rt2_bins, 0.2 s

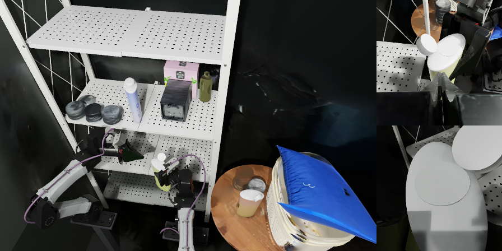R 192 -74 210, 57 82 -4, 82 -57 -1, 48. L 185 3 310, 15 -99 -8, -99 -15 -1, 0. Camera -445 -310 1234, 67 11 -73, 16 -99 0

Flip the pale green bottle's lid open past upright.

0 128 128 128 128 128 128 244 128 128 128 128 128 129 255
